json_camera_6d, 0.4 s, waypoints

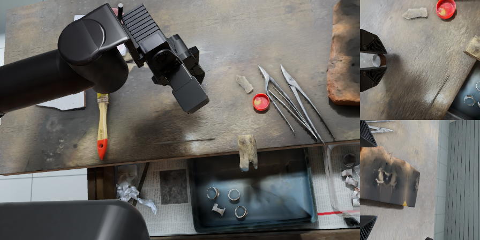R 364 -63 675, 2 -62 79, 94 -24 -22, 103. L 24 -82 905, 31 21 93, -81 57 14, 22. Camera 869, -30 -21 -93
{"right": {"position": [0.364, -0.063, 0.675], "rotation": [-0.327, -0.750, -0.575, 0.945, -0.244, -0.219], "gripper": 0.103}, "left": {"position": [0.024, -0.082, 0.905], "rotation": [0.496, 0.796, -0.347, -0.812, 0.567, 0.140], "gripper": 0.022}}

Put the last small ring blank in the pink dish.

{"right": {"position": [0.364, -0.063, 0.675], "rotation": [-0.327, -0.750, -0.575, 0.945, -0.244, -0.219], "gripper": 0.103}, "left": {"position": [-0.101, -0.166, 0.932], "rotation": [0.566, 0.744, -0.355, -0.767, 0.633, 0.103], "gripper": 0.011}}
